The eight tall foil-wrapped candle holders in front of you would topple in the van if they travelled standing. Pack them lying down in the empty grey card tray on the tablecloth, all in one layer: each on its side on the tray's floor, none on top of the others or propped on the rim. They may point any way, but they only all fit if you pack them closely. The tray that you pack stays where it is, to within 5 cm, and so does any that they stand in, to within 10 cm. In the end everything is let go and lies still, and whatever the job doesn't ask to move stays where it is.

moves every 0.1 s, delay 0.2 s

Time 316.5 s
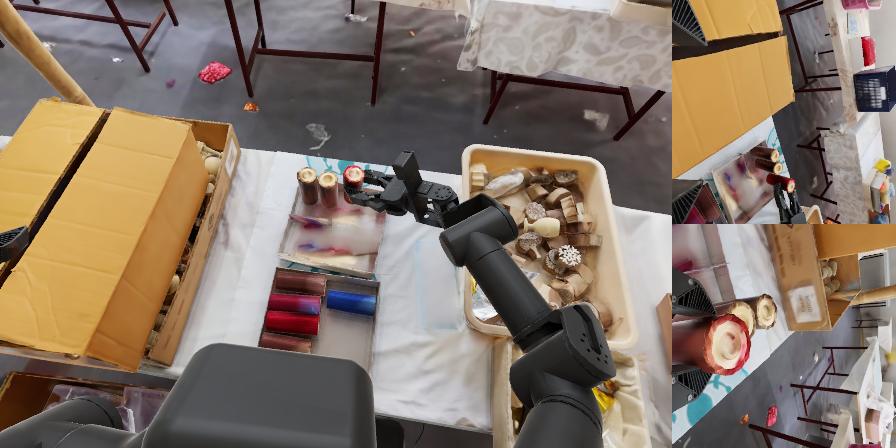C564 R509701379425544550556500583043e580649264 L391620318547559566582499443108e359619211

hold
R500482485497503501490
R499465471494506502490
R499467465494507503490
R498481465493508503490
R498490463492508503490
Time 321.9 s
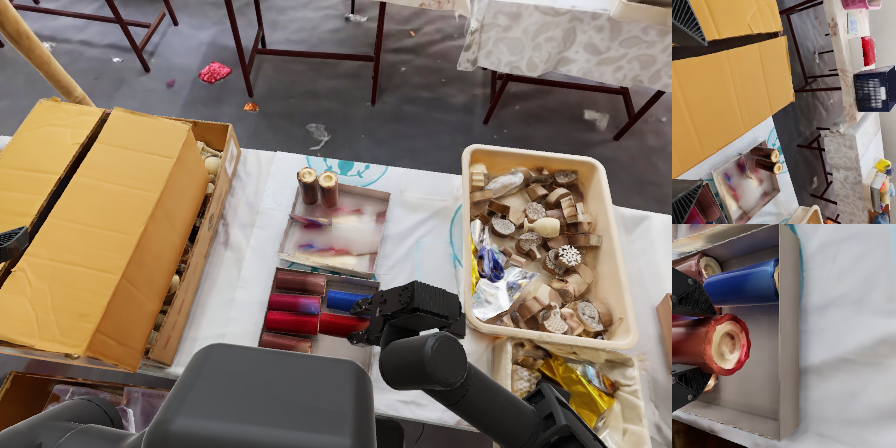C564 R508708293456590506485500401043e582667231 L391620318547559566582499443108e359619211

R500506499
R500513499
R501522498
R501527499e505497493
R500528498e507496495
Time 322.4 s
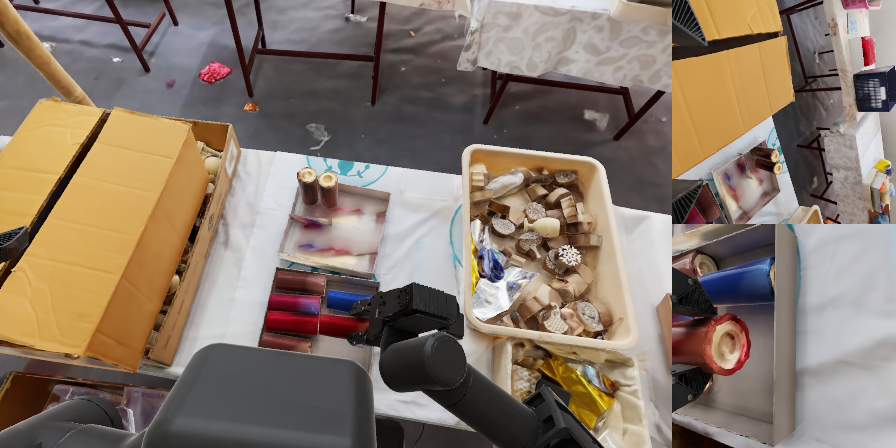C564 R508713293457590507486501401043e582667230 L391620318547559566582499443108e359619211

R504527499
R503521498
R504516497
R503510499
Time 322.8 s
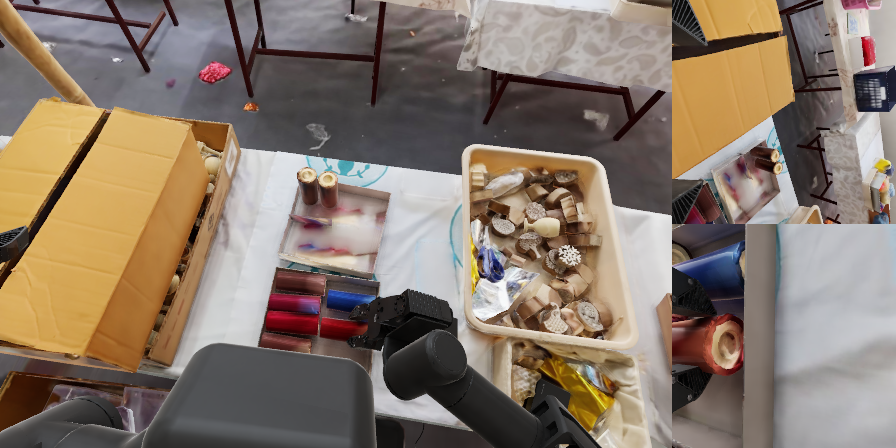C564 R508723293456590506486500401043e583667227 L391620318547559566582499443108e359619211

R502507498
R501504499500500500514e505496503
R501502500500500500508e506495504
R497500501500500500506
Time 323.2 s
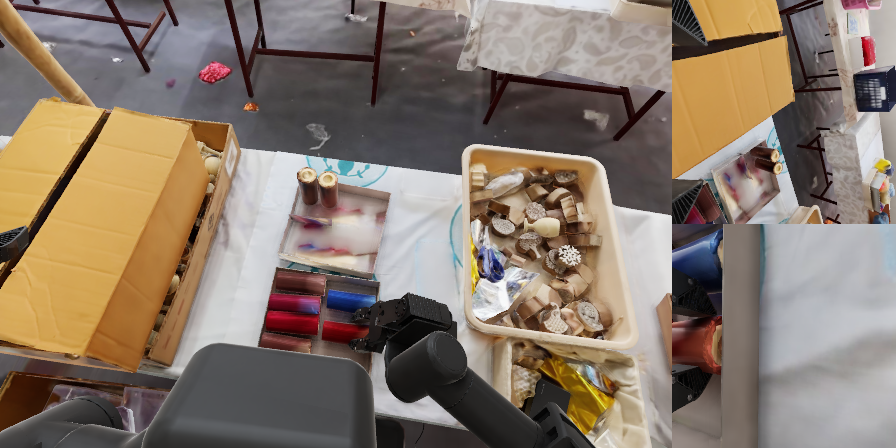C564 R509726292456590506486500401044e583667226 L391620318547559566582499443108e359619211

R491499501
R487499502
R486499503
R492496509
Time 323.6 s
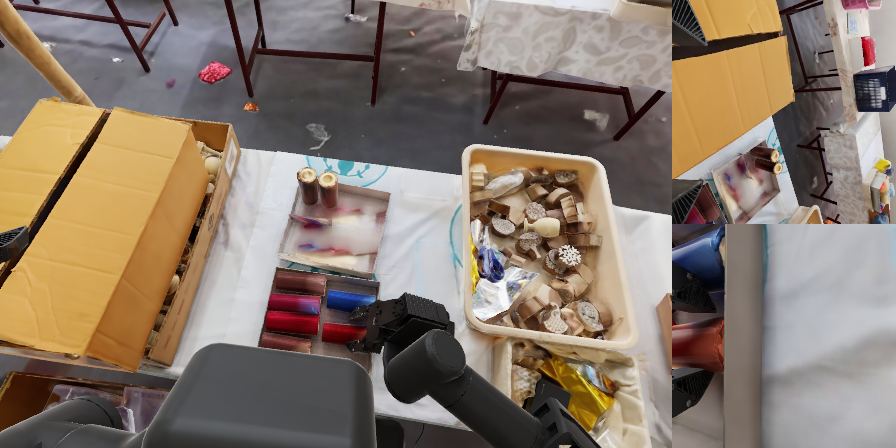C564 R507726293456590507485500401050e583667228 L391620318547559566582499443108e359619211

R499493516
R504489523
R504485527e501492525
R503472522e505487528
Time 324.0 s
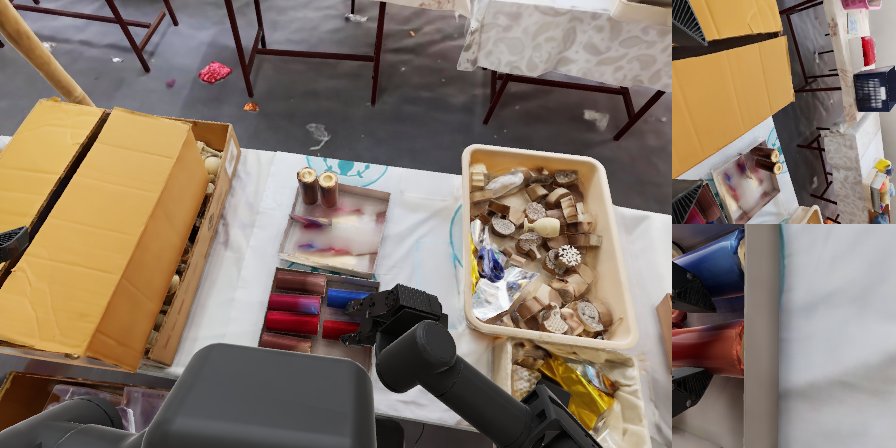C564 R505723298456590505486499401050e581667234 L391620318547559566582499443108e359619211

R503460515
R500458517504496498529
R499461524507493497529
R499470530509491496521
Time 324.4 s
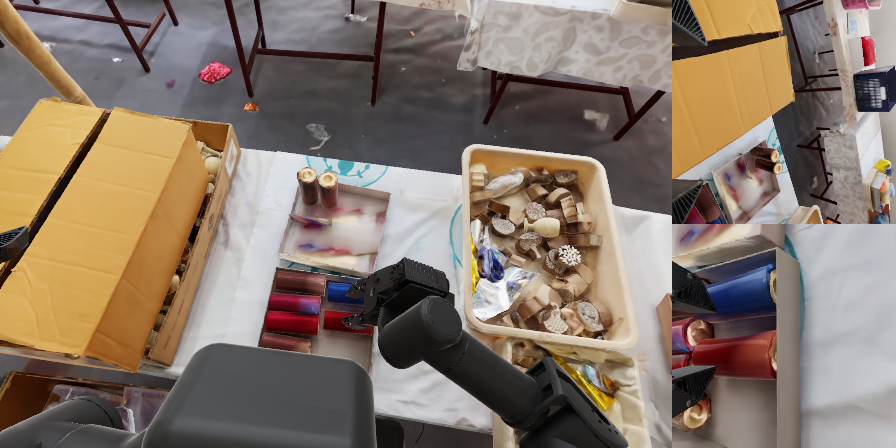C564 R506710305457590506487501401057e583662244 L391620318547559566582499443108e359619211

R498479533510490496507e503479527
R499485532508491496500e502479525
R501486534509492495500
R499488536509492495500
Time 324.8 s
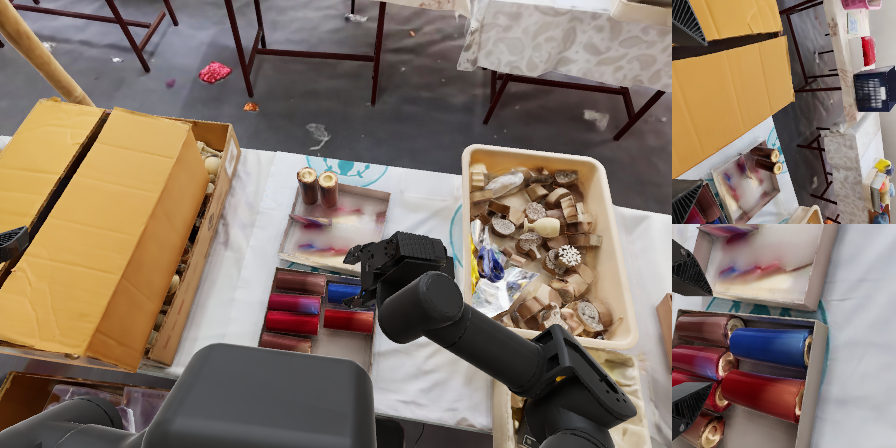C564 R506700317460591512501513401078e583655254 L391620318547559566582499443108e359619211

R498490533508491496500
R499492534509491496500
R500493536510491495500
R499495529508492496500
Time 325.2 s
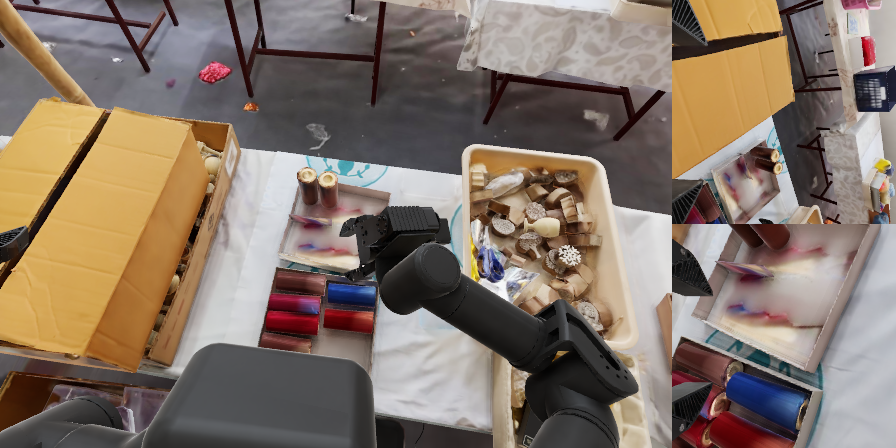C564 R505696331464591519515526405078e582649261 L391620318547559566582499443108e359619211

R499495529509491496500
R499496533511489495500
R500497523507493496500
R500498521507492496500
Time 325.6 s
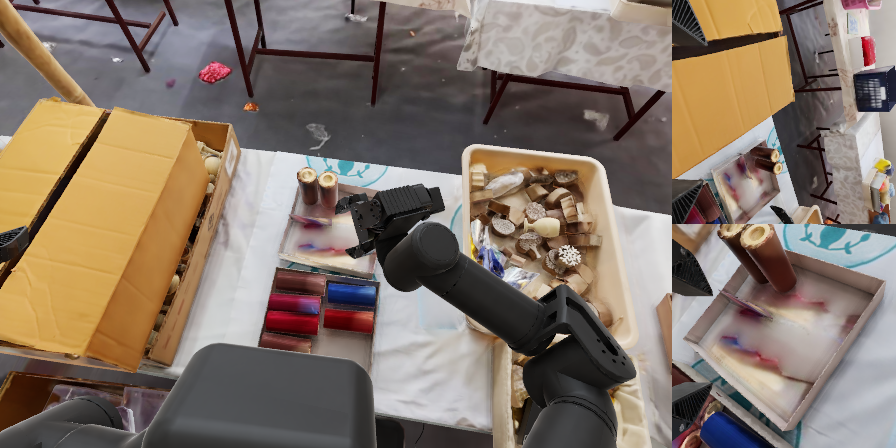C564 R504694344466590527531538413078e581646265 L391620318547559566582499443108e359619211

R498498528511488494500
R500499529512488494500
R500499526512487494500
R501501522512487493500
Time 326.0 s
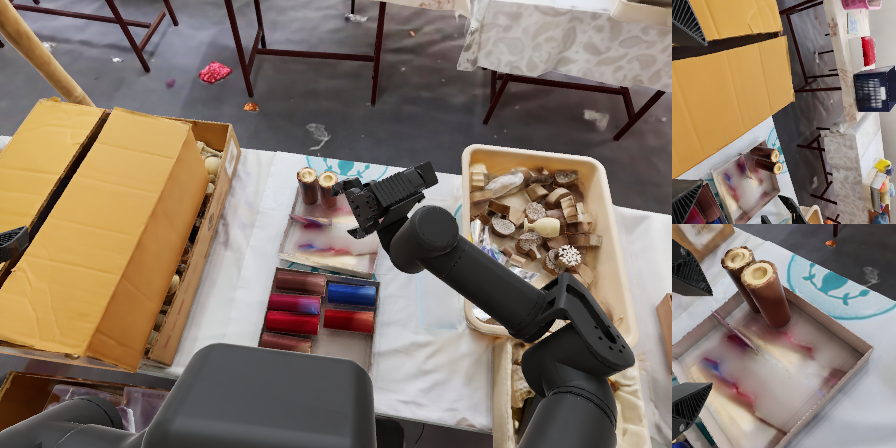C564 R504693355468588535546547425078e580643269 L391620318547559566582499443108e359619211

R500500520512487494500
R500501517512487494500
R503502516512488493500
R502502512512488493500
